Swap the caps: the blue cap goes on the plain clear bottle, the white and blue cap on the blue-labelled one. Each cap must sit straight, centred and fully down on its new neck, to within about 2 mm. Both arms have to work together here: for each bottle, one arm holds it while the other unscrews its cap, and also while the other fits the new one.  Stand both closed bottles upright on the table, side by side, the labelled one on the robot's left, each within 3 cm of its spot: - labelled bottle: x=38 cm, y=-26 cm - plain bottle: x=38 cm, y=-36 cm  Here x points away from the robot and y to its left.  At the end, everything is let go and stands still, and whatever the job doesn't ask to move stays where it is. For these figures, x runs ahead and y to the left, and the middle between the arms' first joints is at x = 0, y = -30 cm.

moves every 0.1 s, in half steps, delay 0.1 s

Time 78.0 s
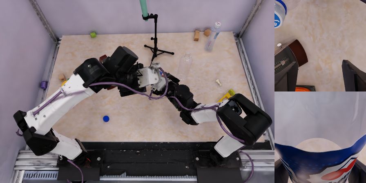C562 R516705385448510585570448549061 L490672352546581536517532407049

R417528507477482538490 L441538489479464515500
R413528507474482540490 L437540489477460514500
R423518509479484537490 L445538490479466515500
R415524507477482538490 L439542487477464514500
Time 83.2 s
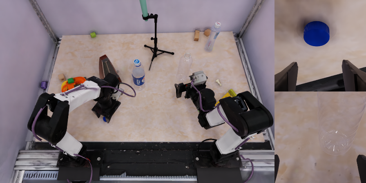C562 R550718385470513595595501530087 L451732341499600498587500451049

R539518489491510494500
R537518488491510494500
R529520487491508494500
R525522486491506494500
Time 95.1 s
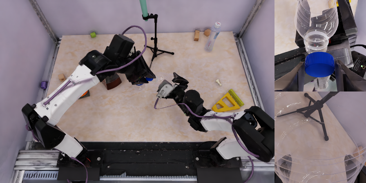C562 R528699378451506587559429538059 L507669359560571536573432513032

L500510500
hold
hold
hold
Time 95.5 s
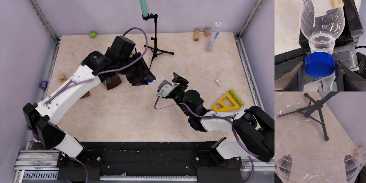C562 R528699378451506587559429538059 L507671359559572536573433514032

hold
L504504503
L507510505
L513516508
L517522509
L519522509
L519520509
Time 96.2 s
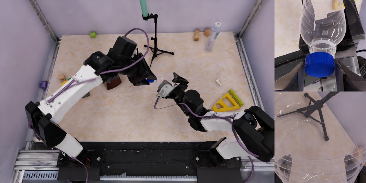C562 R528699378451506587559429538059 L509673361559572536573433514032

L515516507
L513514504
R498496500 L513512504
R498494500 L514512502
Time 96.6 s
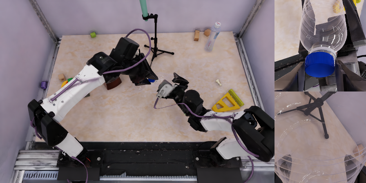C562 R528700379453507588559429538059 L509675362559572537573434514032

R496492499 L514512502508512503490
R496492499 L514510502517522509490
R496492499 L514508502526532515490
R496490499 L514506502529538517490
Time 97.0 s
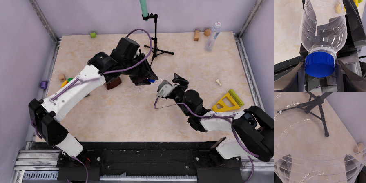C562 R529701378453508588559429538059 L510676362558572537576435507032

R494486499505496505490 L514502501533542518490
R494484501505496505490 L514500499533542520490
R494486499505496505490 L513498498533542520490
R494486499505498505490 L512498500533544520490
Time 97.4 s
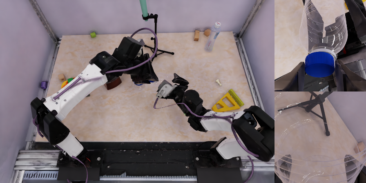C562 R529701379453508588559429538059 L510676363558572537580443485032

R494486499506496503490 L510498500533544520490
R496490499 L508502499533542522490
R496492499 L508504499540550526490
R496496499 L508504501545556531490
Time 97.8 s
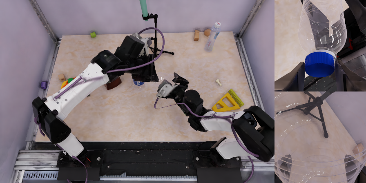C562 R529700379453507588560429538059 L511675362560571537580451465032

R496496499 L508506501551562534490
R498496500 L508506501552564536490
L508508503554566536490
L508508503554566538490
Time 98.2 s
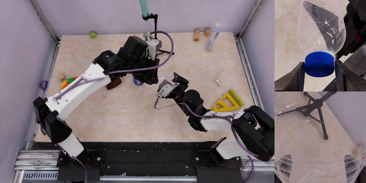C562 R528699379452506587559429538059 L511675362560571537572473436032

L509508506554566538490
L509508506554566538490
L507508507554566536490
L507508507554566536490
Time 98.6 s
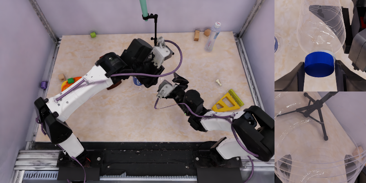C562 R528699379451506587559429538059 L511674361559571537551502414032

L507508507554568536490
L507508507556568537490
L505508505556568537490
R496500497 L505508505556568537490
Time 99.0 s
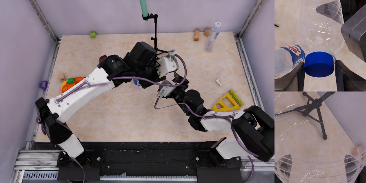C562 R529699379453505588560429536059 L512674362559571537521531407033

R494502497 L500506502545556531490
R493504495 L496504497536544527490
R493506495 L492502497523530518490
R492506497 L489498496516520513490
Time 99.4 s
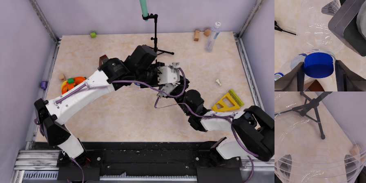C562 R529698379453505588560429536059 L512674362560571537502545410032

R492506497 L489498494512516510490
R494506497 L491498496510514510490
R494506497 L491500496508514510490
R496506497 L491500496508512510490
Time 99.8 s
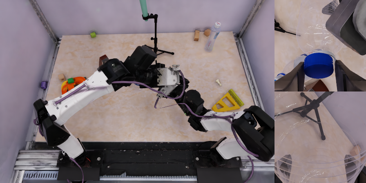C562 R529698379453504588560429536059 L512674361560571537499546411032

R496506497 L491500496508512510490
R496506497 L490500498508512510490
R498506498 L492500499508512510490
R498506498 L492500499507510507490
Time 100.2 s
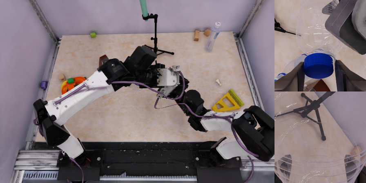C562 R528698379452504588560429536059 L512674361560572536497547412032

R500506500 L494500499505508505490
R502506500 L496500499503506505490
R504506501 L498500500504504503490
R504506501
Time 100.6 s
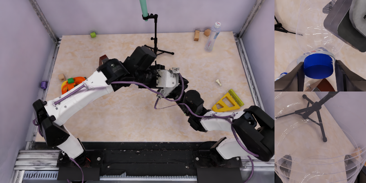C562 R528698379451504587560429537059 L511674361559572536494549413032

R504506501
R504506501
R504506501 L498500500500500500518
R504506501 L498500500500500500518
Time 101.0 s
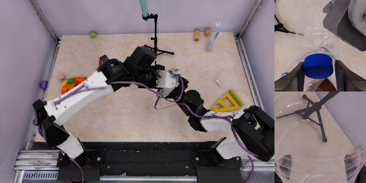C562 R528698379451504587560429537059 L511674361559572536492549413032

R504506501 L500500500500500500517
R517504507498512500490 L502494498495492493500
R525502511498516500490 L504490501494488491500
R525502511498516500490 L504490501494488491500
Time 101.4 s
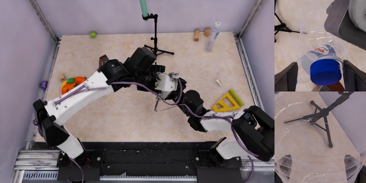C562 R525699377446505584557429541059 L510675361558574535486552416049

R523502510498514500490 L504490501494488491500
R521502510500514500490 L491474492494490491500
R517500509500510500490 L479458484496492491500
R511498508500508502490 L464440475497496493500
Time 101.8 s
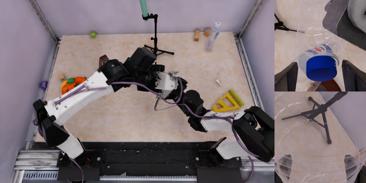C562 R527699378449506586558429539059 L510675361557574536490550414049

R505500505 L453424469499498494500
R499506508495498507490 L444414463499498494500
R490510512490492512490 L438418458
R486512512488490512490 L446440462
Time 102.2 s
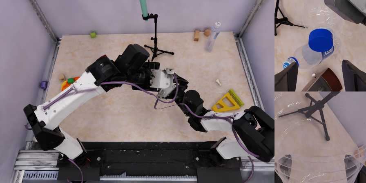C562 R528699378451506587561431539059 L504663357560571538492552415049

R474522518482482519490 L444448463
R464532518475474524490 L442452463493500503500
R460542521468468529490 L454466471493500503500
R454538520468464533490 L467478480
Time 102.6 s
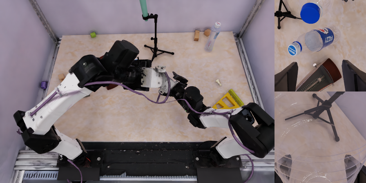C562 R527703383447510584565441548059 L497655352560571538492552415049

R448532515467462537490 L480492486
R445532512467460539490 L489500494
R445528510468460541490 L492498497
R445524510470462541490 L494496497
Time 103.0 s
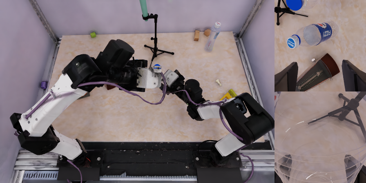C562 R523709386438514577567459562059 L495655351559572537492551414049

R447522511472462542490 L496496497
R447520511472462542490
R451524512474462542490
R454530510474462540490
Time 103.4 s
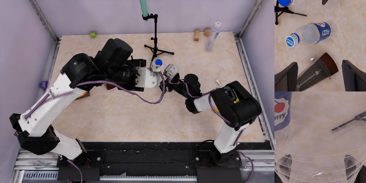C562 R517716391426513566564486576059 L495654351559572536492550414049

R464540500482468531490
R473546491490476521490
R482536485499482514490
R486524487504486509490
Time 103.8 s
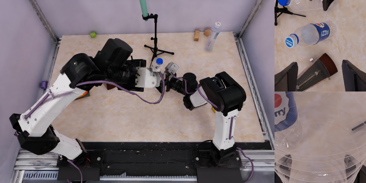C562 R513725392419512558558502581059 L495654350559572536492550414049

R489504492509488508490
R494502491506490503490
R496502491504490501523
R496504491502492500523
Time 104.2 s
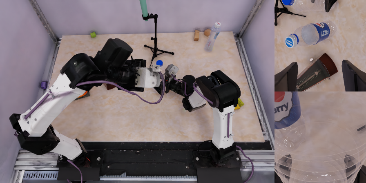C562 R513726393418508557557502582059 L495654350559572536492550414049

R497504491502492500522
R497504491502492500500
R497504491502494500500
R499506494
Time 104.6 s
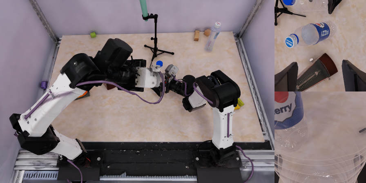C562 R512725392417507555555502583080 L495654350559572536492550414049

R499504496
R526498482
R551494466498500498500
R551496466
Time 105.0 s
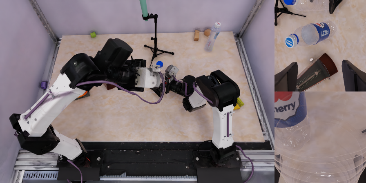C562 R514727390416508554554502584080 L495654350559572536492550414049

R556482461
R548466462506496499500
R551468456505496497500
R543472463505498497500
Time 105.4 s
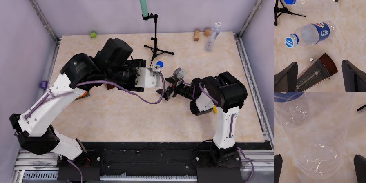C562 R524726385417509555555505583080 L495654350559572536492550414049

R534478470505498497500
R526492468501496496500
R524498470499496496500
R521496473
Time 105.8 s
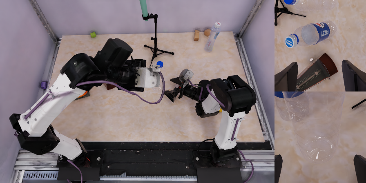C562 R529723382417508555555503583080 L495654350559572536492550414049

R519496475
R517498475
R516502477
R516500477
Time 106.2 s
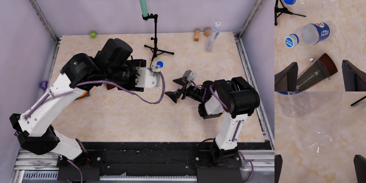C562 R531722381416508554554502584080 L495654350559572536492550414049

R514502480
R509502483
R505504485
R502504486
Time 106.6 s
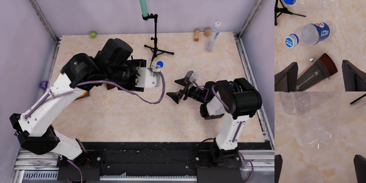C562 R533721379416507554554502584080 L495654350559572536492550414049

R502504486497500495500
R502504488
R502504490
R501506494
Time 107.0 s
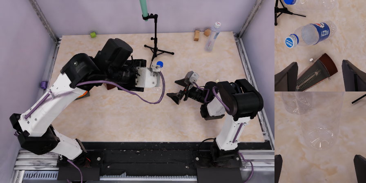C562 R533721378416508553554501584080 L495654350559572536492550414049

R501510496
R500506498
hold
hold
